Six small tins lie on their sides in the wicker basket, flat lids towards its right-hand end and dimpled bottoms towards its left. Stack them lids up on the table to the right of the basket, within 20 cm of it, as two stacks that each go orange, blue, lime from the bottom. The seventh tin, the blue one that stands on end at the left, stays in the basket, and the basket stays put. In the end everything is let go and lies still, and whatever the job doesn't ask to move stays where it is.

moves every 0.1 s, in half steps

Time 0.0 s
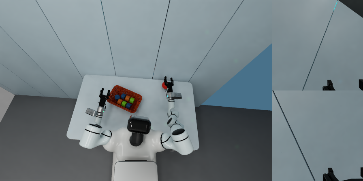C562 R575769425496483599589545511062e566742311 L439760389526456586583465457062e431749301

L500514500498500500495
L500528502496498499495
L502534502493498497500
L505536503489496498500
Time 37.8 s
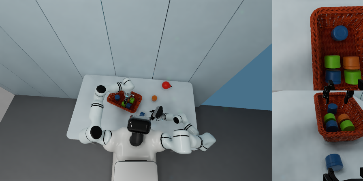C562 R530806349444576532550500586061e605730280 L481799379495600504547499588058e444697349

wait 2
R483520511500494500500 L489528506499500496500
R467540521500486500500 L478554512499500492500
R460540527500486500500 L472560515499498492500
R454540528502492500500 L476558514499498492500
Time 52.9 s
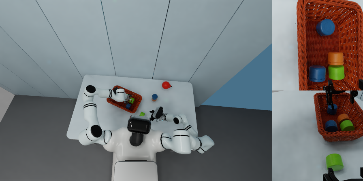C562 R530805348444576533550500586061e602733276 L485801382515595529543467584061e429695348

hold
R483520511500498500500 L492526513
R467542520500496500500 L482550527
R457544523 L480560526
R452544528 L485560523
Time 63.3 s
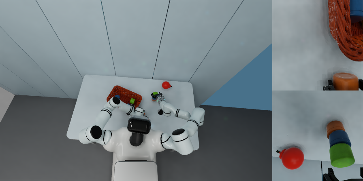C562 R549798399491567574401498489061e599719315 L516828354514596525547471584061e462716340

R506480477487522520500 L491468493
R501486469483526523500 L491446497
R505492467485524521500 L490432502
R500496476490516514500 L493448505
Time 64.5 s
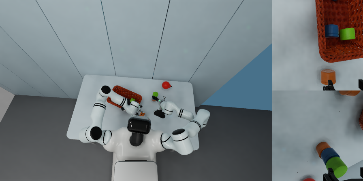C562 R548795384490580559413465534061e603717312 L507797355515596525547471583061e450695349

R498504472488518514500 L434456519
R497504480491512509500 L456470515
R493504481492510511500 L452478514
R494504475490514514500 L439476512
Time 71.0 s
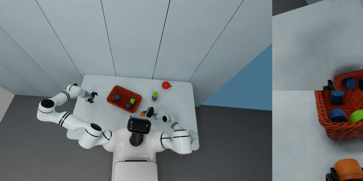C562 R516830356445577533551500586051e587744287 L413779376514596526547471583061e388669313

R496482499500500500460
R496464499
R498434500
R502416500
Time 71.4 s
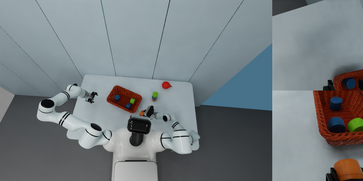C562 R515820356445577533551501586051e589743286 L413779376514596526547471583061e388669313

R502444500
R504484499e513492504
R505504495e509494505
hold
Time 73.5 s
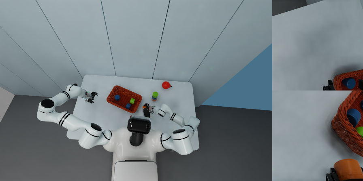C562 R524817369471588538475454585051e591734306 L413779376514596526547471583061e388669313

R518504521516474473490
R516504522516474475490
R513504520518472475490
R514504522518472475490
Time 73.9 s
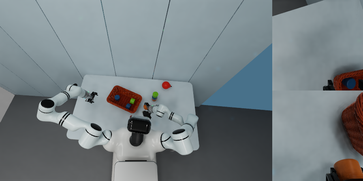C562 R527817373479587544450452572051e590733310 L413779376514596526547471583061e388669313

R513506520516472475490
R513506520516474475490
R511506520518474475490
R511506520518472475490
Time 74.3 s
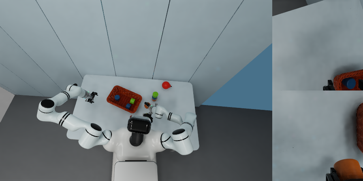C562 R530819377485585551429455554051e589732312 L413779376514596526547471583061e388669313

R513510520516472475490
R511508520516472475490
R511510518516472475490
R507512517519472477490
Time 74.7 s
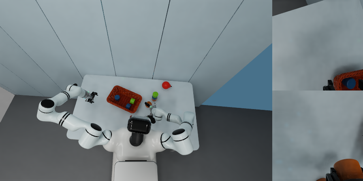C562 R532820380489580559413464533051e587732313 L413779376514596526547471583061e388669313

R509514517519472477490
R508518513516472475490
R510520511516474475490
R505520507515476477490
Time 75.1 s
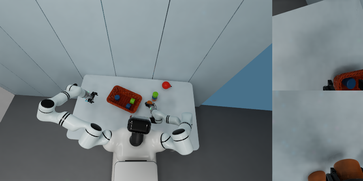C562 R534824384490574566403477511051e586734312 L413779376514596526547471583061e388669313

R502514502508484487490
R500512502510484486490e494522473
R502514502513480482490e492526465
R503520493508486487490
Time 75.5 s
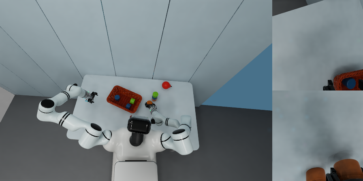C562 R534826385490570571401488497051e584737308 L413779376514596526547471583061e388669313

R499516494510482484490
R500514498513478480490
R501514496508484485490e493520471
R500508498503494493490e496514474
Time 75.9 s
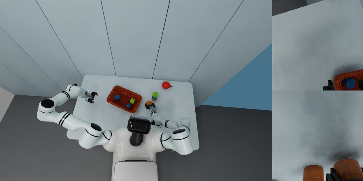C562 R534827385488566574401500484051e583740305 L413779376514596526547471583061e388669313

R501508494
R501504496
hold
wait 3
R500506500
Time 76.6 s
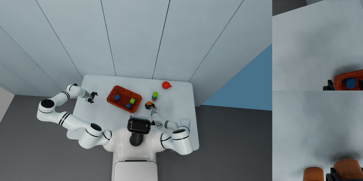C562 R534828384488566574401500485051e582741304 L413779376514596526547471583061e388669313

R502512500
R500512498
R498510498
R498506498500500502514e495510485
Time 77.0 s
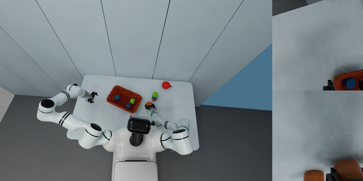C562 R535830384488566574401500484051e582741303 L413779376514596526547471583061e388669313

R500504498500500500512e497508482
R501502496498500500510
R498498498
R499480496
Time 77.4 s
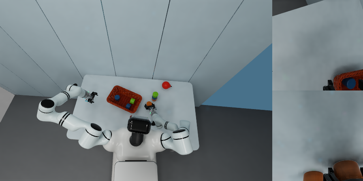C562 R534830384488566574401500484061e582742301 L413779376514596526547471583061e388669313

R501464494
R505444491
R508428489e539480492
R505442493493512509500e526486496
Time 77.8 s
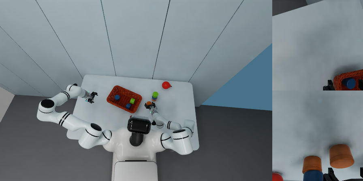C562 R534818382488567573401498485061e588739302 L413779376514596526547471583061e388669313

R505468495485526521500
R495478495481528523496
R488474498483526523500
R483476497483526523500
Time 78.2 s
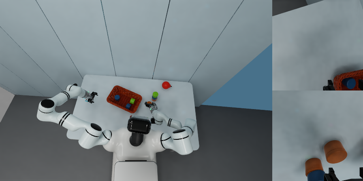C562 R534813381490574567402482506058e589738303 L413779376514596526547471583061e388669313

R483480497484526525500
R477482494484526525500
R476484492481526523500
R472484490482526525500
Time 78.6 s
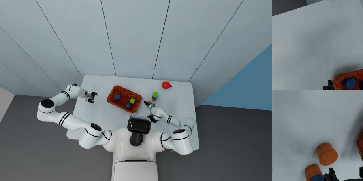C562 R531810380490580559410467528058e586738305 L413779376514596526547471583061e388669313

R470486493482526525500
R470488491481524523500
R470488491483524523500
R472490490484526525500
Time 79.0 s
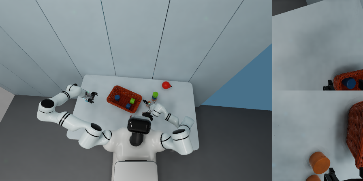C562 R526808379486584552424457549058e583739307 L413779376514596526547471583061e388669313

R470492491482526525500
R470494491481526523500
R470494491481526523500
R470494489482524525500
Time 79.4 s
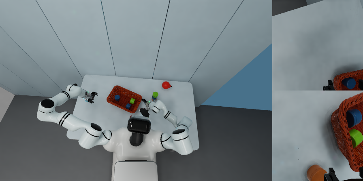C562 R521806377480587544444453568058e580740308 L413779376514596526547471583061e388669313

R472496488482524525500e493498509
R472498488481526523500e494496511
R475494494483526523500
R475494494483526523500
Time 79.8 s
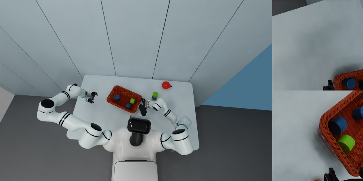C562 R516805376472588538467454582058e578740309 L413779375514596526547471583061e388669313

R472498488481526523500
R471500486479526524500
R471500486479526524500e498500502
R471500486481526523500e504498501
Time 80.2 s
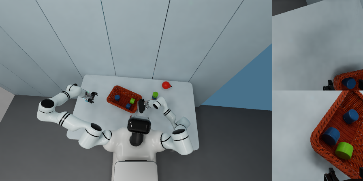C562 R510804373464588532491463592058e576741308 L413779375514596526547471583061e388669313

R474496492483524523500
R475496494484526525500
R472500490482526525500
R472502488482526525500e503504491
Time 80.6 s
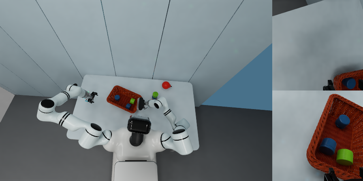C562 R505804372455584529515475596058e575742306 L413779375514596526547471583061e388669313

R476500490483524521500e507500495
R489500496490514514500
R489500498490516514500
R487502494487522518500
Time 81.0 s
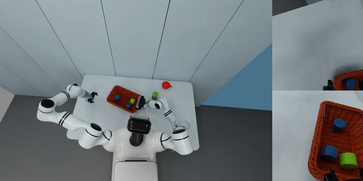C562 R502803372449581529531485594058e576743305 L413779375514596526547471583061e388669313

R485500494488516516500e512498496
R487500494486516516500e516496497
R492498499487520518500
R494500499490516514500
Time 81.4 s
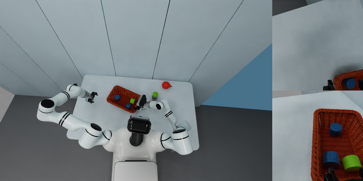C562 R500803371443577529543498590058e577743303 L413779375514596526547471583061e388669313

R495504495495508507500
R496500499e509496505
Re509494507
hold
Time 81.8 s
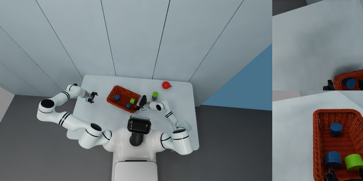C562 R499804370442576529546500589058e578743302 L413779375514596526547471583061e388669313

R498496502
R495500497
hold
hold
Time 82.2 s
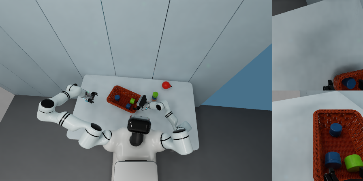C562 R499804370442576529545500589058e577743302 L413779375514596526547471583061e388669313

hold
hold
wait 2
R482518511495500495500
R461538522491502491500
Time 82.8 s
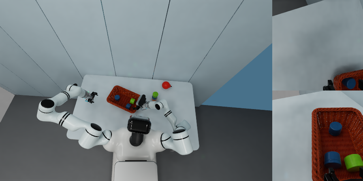C562 R498806372445578528546501589058e575743305 L413779375514596526547471583061e388669313

R447542523490500489500
R445542521493500493500e449476561
R443544521493500495500e451472559
R465530520
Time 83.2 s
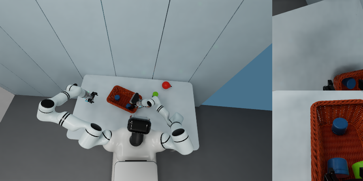C562 R488815376449582524547504588058e565739315 L413779375514596526547471583061e388669313

R469526511
R472536502
R477538496e476490514
R481534493e484488515
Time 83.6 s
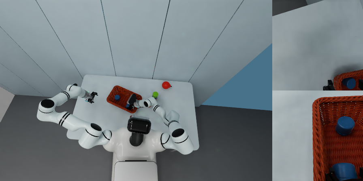C562 R483822377449583524547504588058e559738318 L413779375514596526547471583061e388669313

R494526501
R500524502
R497518496
R497512496
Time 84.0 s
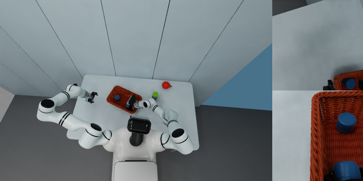C562 R483826377449583524547504588058e557737319 L413779375514596526547471583061e388669313

R498506498500500500460e502490512
R498502498500500500460e504488514
R505498503500500498460
R505500503500500498460
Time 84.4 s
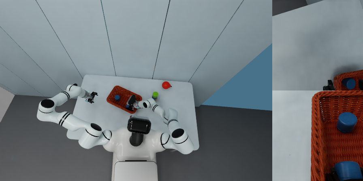C562 R483826377449583524547504588051e558735321 L413779375514596526547471583061e388669313

R500484502500500500460
R502468502
R505436507e543472526
R511416508e548460533
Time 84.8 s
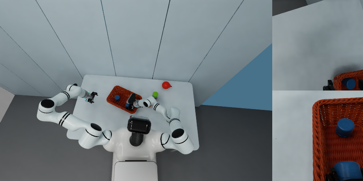C562 R482817377449583523548505588051e562733323 L413779375514596526547471583061e388669313

R510440513
R509482509
R508504499
hold
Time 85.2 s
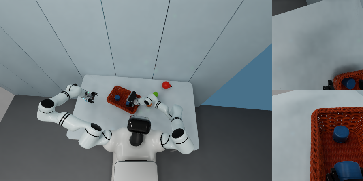C562 R483812378449582524547504588051e566731325 L413779375514596526547471583061e388669313

hold
hold
hold
hold
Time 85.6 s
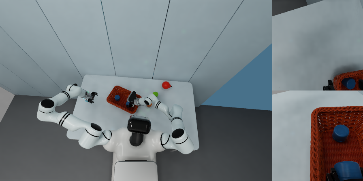C562 R484812378449583524547504588051e566730326 L413779375514596526547471583061e388669313

hold
R504484501506488489490
R508466501515476479490
R513456506521470476490
R523462506521472476490
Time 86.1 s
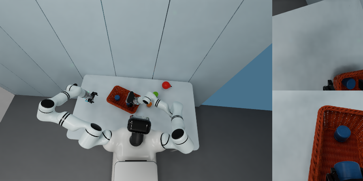C562 R486807378457587524532490594051e566725329 L413779375514596526547471583061e388669313

R534470509519472477490
R537472506518472475490
R542478507518472475490
R542482507521472476490
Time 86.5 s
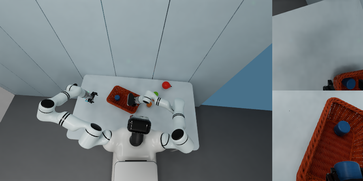C562 R493802378467590528510474596051e568719333 L413779375514596526547471583061e388669313

R546486509521472476490
R546488507518472475490
R544490509518474475490
R544492507519472477490
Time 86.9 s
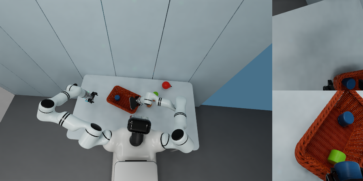C562 R502801379476591534485462591051e571715335 L413779375514596526547471583061e388669313

R543496505519472477490
R546498507519472477490
R544500507519472477490
R546500507519474477490
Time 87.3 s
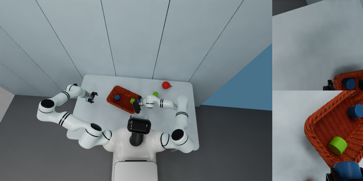C562 R511801380484589542460455580051e575712335 L413779375514596526547471583061e388669313

R545504505518472475490
R543506505518472475490
R543508505519472477490
R543510503519472477490
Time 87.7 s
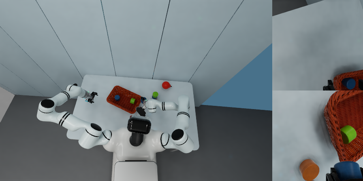C562 R520802381490585551437455563051e578712334 L413779375514596526547471583061e388669313

R541514504517474477490
R539516504517474477490e524530476
R537520504519472477490e527542467
R538528496517474477490
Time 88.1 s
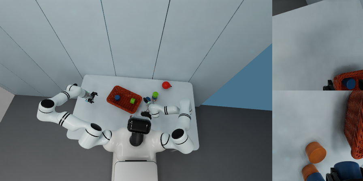C562 R529805383494579561419460543051e582716330 L413779375514596526547471583061e388669313

R529532493515474477490
R522530500517474477490e516544463
R516532499517472477490e515552455
R515536492515476479490
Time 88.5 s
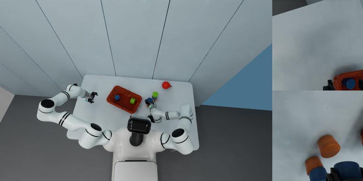C562 R534811384494572569406472521051e584723324 L413779375514596526547471583061e388669313

R507524493508486489490
R500518498510484488490
R498518500514478484490e508538460
R501518496510484486490e511540454
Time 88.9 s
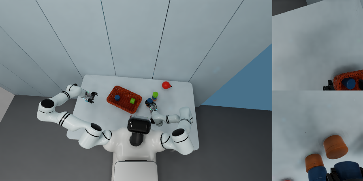C562 R534814384492566574402481506051e585728319 L413779375514596526547471583061e388669313

R503518491508486489490
R499518494511480482490
R500514498510484484490e503526467
R498512498512482486490e505530457
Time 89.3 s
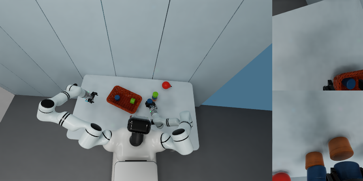C562 R534816384490561579401492493051e585733314 L413779375514596526547471583061e388669313

R499518492514478484490
R501518492508484485490
R498506498503494493490
R496502499e503510481
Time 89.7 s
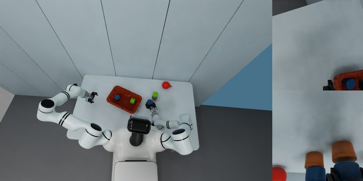C562 R535818384488558581401501484051e585735311 L413779375514596526547471583061e388669313

Re505510481
R499504494
R499504496
hold
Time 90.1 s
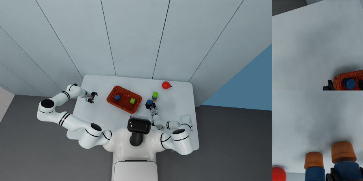C562 R535818383488558580401500484051e586736309 L413779375514596526547471583061e388669313

hold
hold
hold
hold
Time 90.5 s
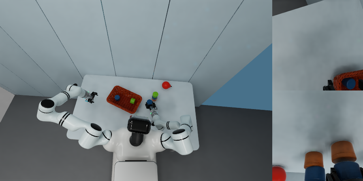C562 R535818383487558580401500484051e586736309 L413779375514596526547471583061e388669313

hold
R500504500
R500510502
R500512502
R500510500e501518465
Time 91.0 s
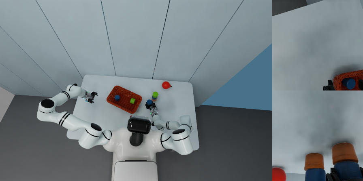C562 R535820384487558581401501484051e585737308 L413779375514596526547471583061e388669313

R500506498498500502514e505520457
R503508491496502503512
R501504494498502500511
R498496498e500510476
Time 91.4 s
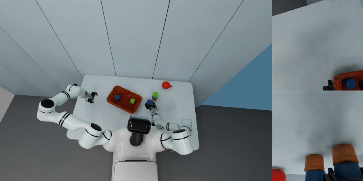C562 R535820384488558580401501484061e586739303 L413779375514596526547471583061e388669313

R499480494e511508470
R500470486
R504446485
R511428490
